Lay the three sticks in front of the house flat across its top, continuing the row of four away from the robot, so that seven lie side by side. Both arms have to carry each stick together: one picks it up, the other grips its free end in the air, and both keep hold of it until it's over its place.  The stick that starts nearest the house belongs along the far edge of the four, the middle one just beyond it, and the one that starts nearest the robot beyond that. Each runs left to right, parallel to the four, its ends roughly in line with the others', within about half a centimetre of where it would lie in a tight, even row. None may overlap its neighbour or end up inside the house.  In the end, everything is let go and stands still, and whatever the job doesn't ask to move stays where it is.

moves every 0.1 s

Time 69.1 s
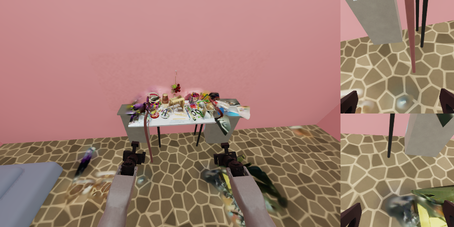C540 R586686364507562578599485503090e582655213 L440683365490559580599516500089e449655212 E500540

R494495498499495500500 L506495498499505500500 B500500498
R487488496498490500500 L512491495498510500500
R484481495498485499500 L516485494497515501500
R484477494498483499500 L518483492496517502500
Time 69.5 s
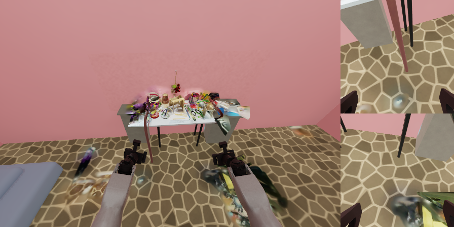C540 R580682362494565576597486519090e590654213 L446679364503562579597516484089e441654212 E500540

R483477493497482498500 L519482491496518502500
R483477494497483498500 L518481492497518502500
R482475495498482499500 L518481494497518502500
R482474496498482499500 L518480494497518502500
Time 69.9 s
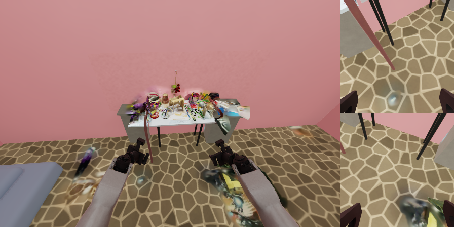C540 R571675359476568569589487544090e605650216 L455672360522566572589515458089e424650215 E500540

R483475496498482498500 L518479494497517501500
R483474496498483498500 L518479494497517502500
R482473496498483499500 L518480494497518502500
R482474496498482499500 L519480495497518501500
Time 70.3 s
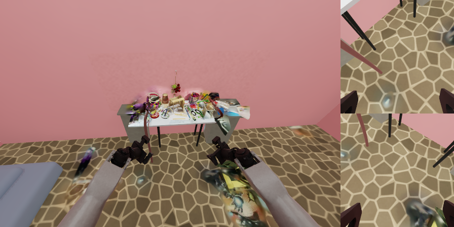C540 R563667356460572557575489566090e619643223 L464664357539570560576513436089e411643222 E500540

R482474496498482499500 L516479496497518502500
R482474497499482499500 L518478496498518502500
R481473498499482499500 L519477496498518501500
R481473497498482499500 L518477496498518501500
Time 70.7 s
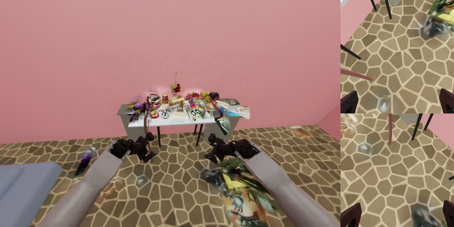C540 R554658353447574541555493583090e628635234 L472656354552573544556510418089e400635232 E500540

R482473498499483499500 L519479496497518501500
R482472498499483499500 L518478497498517501500
R480474497499482499500e513477533 L518478498498517501500
R480474498499482499500e510478535 L519479497497518501500
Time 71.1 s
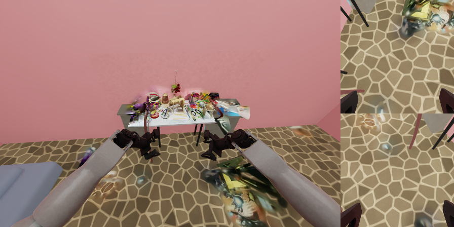C540 R546651350439575526534495594090e633628244 L480649351560575528536506407089e396629242 E500540

R483473499499482499500 L519479498497518501500
R482472499499483499500 L518477499498517501500
R481473499498483499500 L519477499499517501500
R479475498498482500500 L520479498498517501500
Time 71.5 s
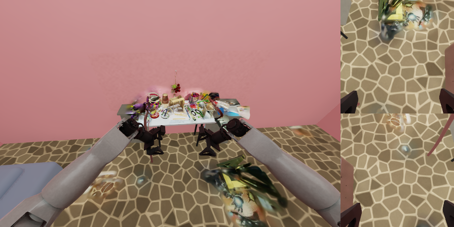C540 R538641347436577503506501600090e634621257 L489640347564577504507500400089e395622255 E500540

R488482502500490500500 L512487501499510501500
R494490503502497500500 L505495504501503500500
L501503500
R500503497 L501505498
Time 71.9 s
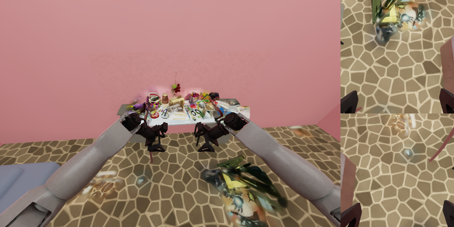C540 R535636348435576501500499600090e632619263 L491636348564577501501500400089e396619260 E500540

R500503498 L501504499
R500502498 L501503500
R499502498 L501503500
L500503499
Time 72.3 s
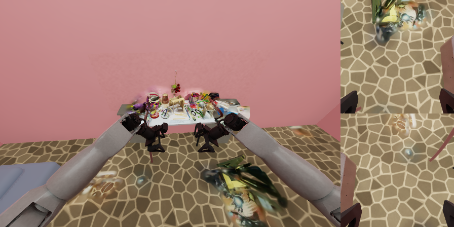C540 R535637348436576500500499600090e632619262 L491637348564577501501500400089e396620260 E500540

L500502499
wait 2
B505498501
B509497502
B514495502
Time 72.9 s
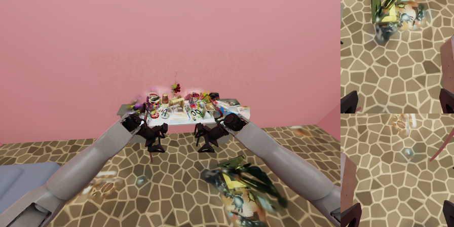C540 R535637348436577500500499600090e632619263 L491637348564577501501500400089e397620260 E500540

B517494503
B519493503
B519492503
B519492503
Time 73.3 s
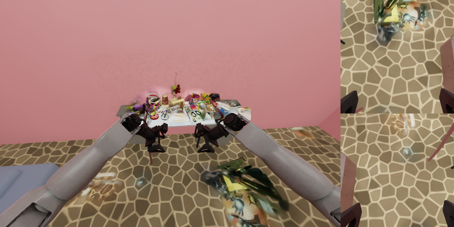C540 R531636345436577500500499600090e629618259 L488636345564577501501500400089e393619257 E500540

B519492503
B519492503
B519493504
B519493504
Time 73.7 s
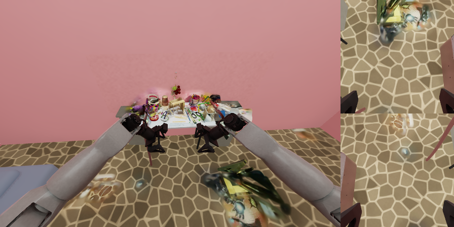C540 R539642346436577501501499600090e636623260 L496642347564577500500500400089e400624260 E500540

B519493504
B519492503
B519492503
B519492503
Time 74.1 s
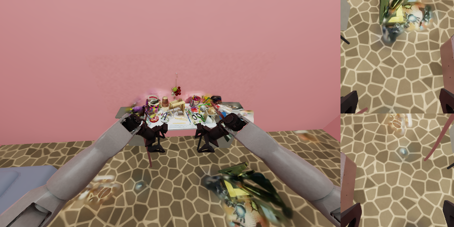C539 R538636348436577501500499600090e634618262 L494636348564577500500500400089e398619261 E500540

B519492503
B519493503
B519493504
B519493504
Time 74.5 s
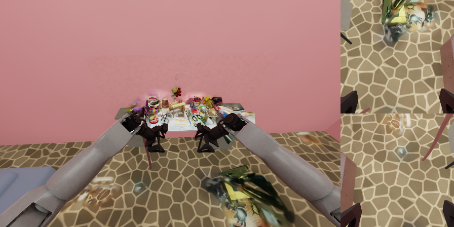C541 R537638345436577501501499600090e633620259 L493638346564577500500500400089e397621259 E500540

B519492503
B519492503
B519492503
B519492504
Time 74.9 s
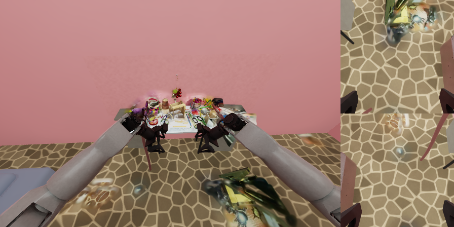C540 R534636348436577501500499600090e631618262 L490636348564577500500500400089e395618260 E500540

B519493504
B519493504
B519493503
B519492503
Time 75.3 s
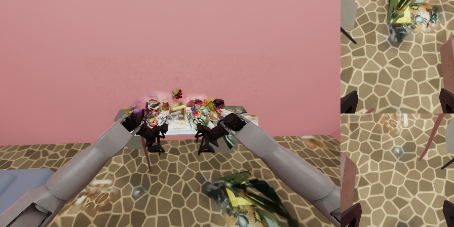C540 R537637346436577501501499600090e634619259 L494637346564577500500500400089e398619259 E500540

B519492503
B519492503
B519492503
B519492503
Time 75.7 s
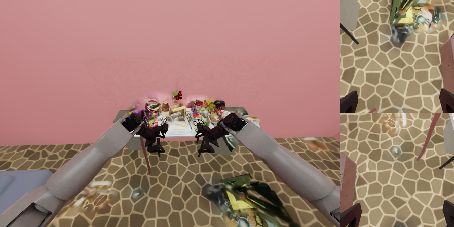C540 R535637348436577501501499600090e632619261 L492637348564577500500500400089e396620261 E500540

B519492503
B519492504
B519493504
B519493504
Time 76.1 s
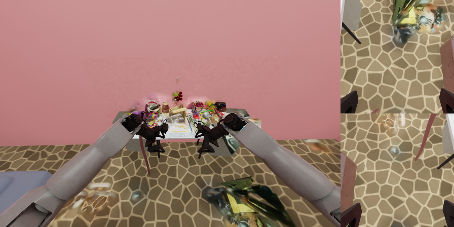C540 R536638346436577501501499600090e632619260 L492638347564577500500500400089e396620260 E500540

B519493503
B519492503
B519492503
B519492503
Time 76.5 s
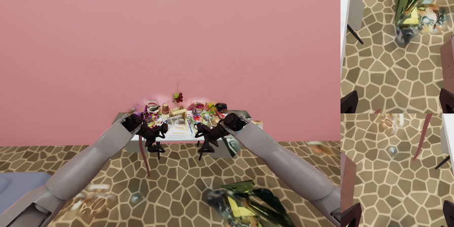C540 R537636347436577501501499600090e633617260 L494636347564577500499500400089e397618261 E500540

B519492503
B519492504
B519493504
B519493504
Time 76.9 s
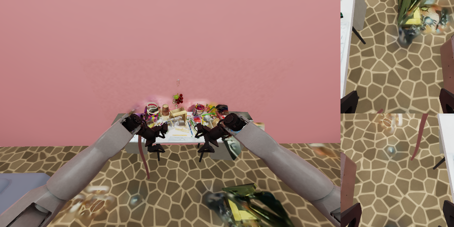C541 R536638345436577501500499600090e633620259 L492638345564577500500500400089e397621258 E500540

B519493503
B519492503
B519492503
B519492503
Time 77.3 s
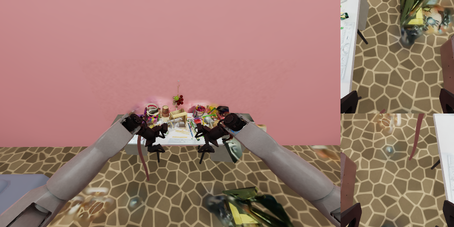C540 R537637347436577501501499600090e633619261 L493637348564577500500500400089e398620261 E500540

B519492503
B519492503
B519492504
B519492504
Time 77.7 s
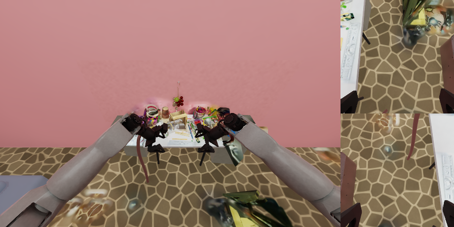C541 R538637346436577501501499600090e635619260 L494637346564577500500500400089e399619259 E500540

B519493503
B519493503
B519493503
B519492504
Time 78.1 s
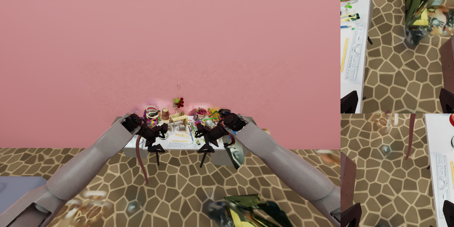C540 R536639348436577501500499600090e633621262 L493639348564577500501500400089e397622260 E500540

B519492504
B519492504
B519492503
B519492503
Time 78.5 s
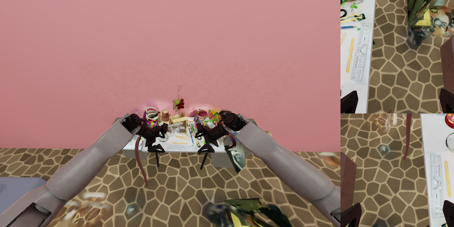C540 R538635346436577501500499600090e635617260 L494635346564577500500500400089e399617258 E500540

B519492503
B519492503
B519493504
B519493504
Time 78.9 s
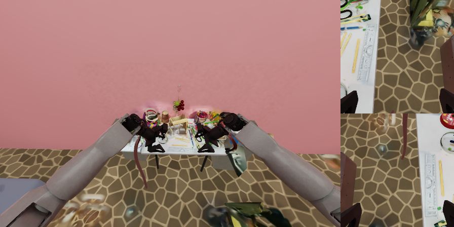C541 R536637346436577501501499600090e632619259 L492637346564577500500500400089e396619260 E500540

B519493504
B519492503
B519492503
B519492503
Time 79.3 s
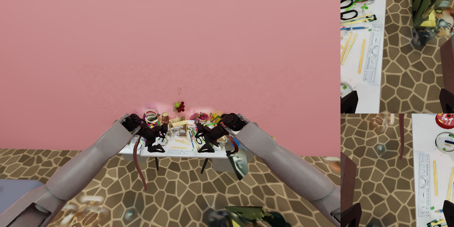C541 R536638347436577501500499600090e633619261 L492638347564577500500500400089e397620260 E500540

B519492503
B519492503
B519492504
B519492504
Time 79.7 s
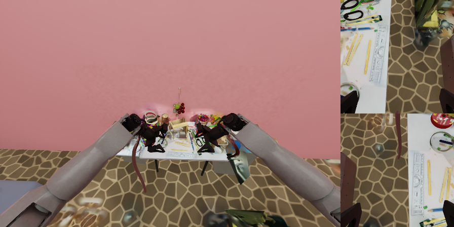C540 R537636346436577501500499600090e633618260 L493636346564577500500500400089e398619259 E500540

B519492503
B519492503
B519492503
B519493503
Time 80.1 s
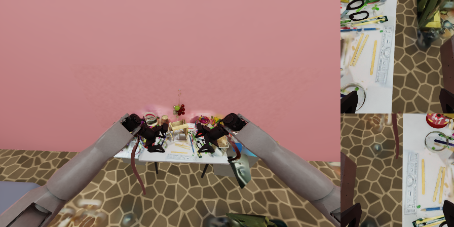C540 R536638348436577501500499600090e633620262 L492638348564577500500500400089e397621261 E500540

B519493504
B519493504
B519492504
B519492503
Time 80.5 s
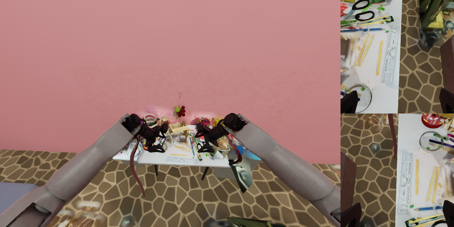C540 R535637347436577501500499600090e632619260 L491637347564577500500500400089e396619259 E500540

B519492503
B519492503
B519492503
B519492504
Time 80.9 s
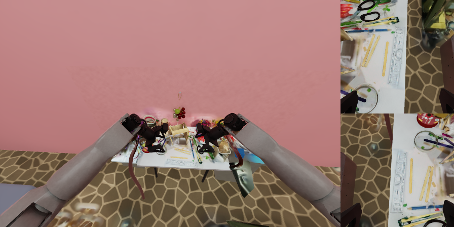C540 R531639349436577501501499600090e628621262 L488639349564577500500500400089e392621262 E500540

B519492504
B519492503
B518492503
B518492503
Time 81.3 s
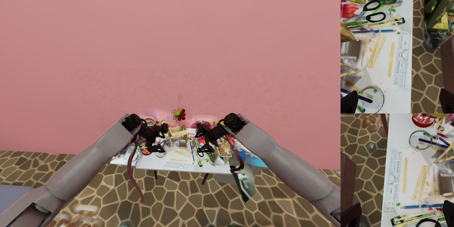C540 R537637347436577501500499600090e633619260 L493637347564577500500500400089e397620260 E500540

B518493503
B519493504
B519493503
B519492504
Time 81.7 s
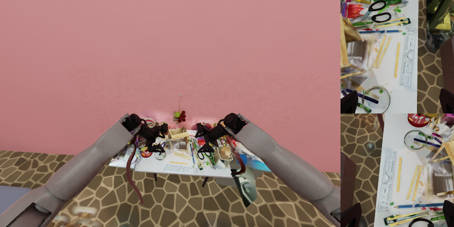C540 R535637346436577501501499600090e631619259 L491637346564577500500500400089e395619259 E500540

B519492504
B519492503
B519492503
B519492503
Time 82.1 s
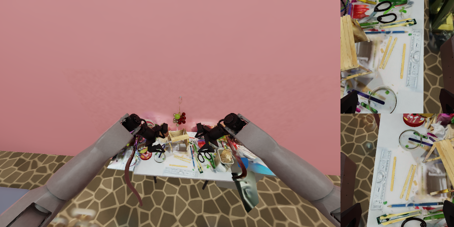C540 R535637347436577501501499600090e631618261 L491637348564577500500500400089e395619261 E500540

B519492503
B519492504
B519492504
B519492504
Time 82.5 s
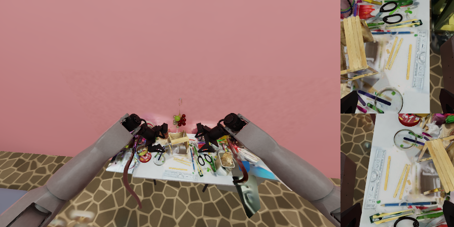C541 R536638345436577501501499600090e632620258 L492638346564577500499500400089e396621259 E500540

B519492503
B519492503
B519492503
B519492503
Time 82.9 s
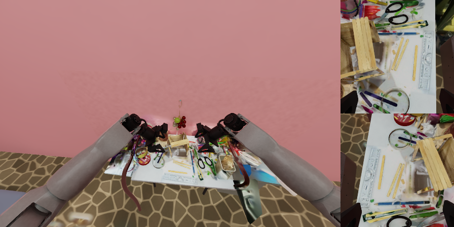C540 R536631346436577501501499600090e632613259 L492631347564577500500500400089e396614260 E500540

B519492503
B519492504
B518493504
B518493504
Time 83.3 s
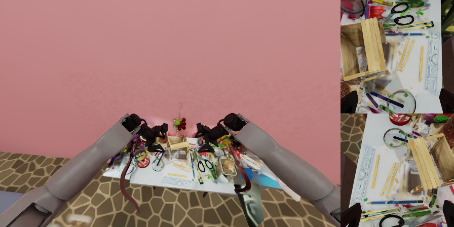C540 R535638343436577501501499600090e632620256 L492638343564577500500500400089e396621256 E500540

B518493503
B519492503
B519492503
B514493502
